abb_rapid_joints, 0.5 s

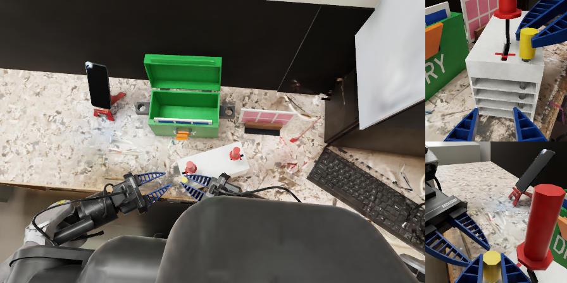R joints -8 -40 63 -110 51 -2 -24, 212 95 137, 35 90 -24, 93 -36 0, 16. L joints 20 51 -28 -88 -22 -46 55, 214 169 82, 51 -82 -25, -85 -52 0, 34. Camera 125 17 914, 26 2 -97, 8 -100 0
T_ROB_R: MoveAbsJ [-8.1,-40.2,63.3,-110.3,51.3,-2.1,-24.5], vmax, fine, tool0;
T_ROB_R: g_MoveTo 15.7;
T_ROB_L: MoveAbsJ [19.7,50.7,-28.0,-88.5,-22.0,-46.4,55.1], vmax, fine, tool0;
T_ROB_L: g_MoveTo 33.6;

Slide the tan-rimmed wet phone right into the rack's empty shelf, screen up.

T_ROB_R: MoveAbsJ [-6.8,-39.0,62.0,-108.7,51.8,-3.7,-25.3], vmax, fine, tool0;
T_ROB_R: g_MoveTo 0.0;
T_ROB_L: g_MoveTo 33.9;
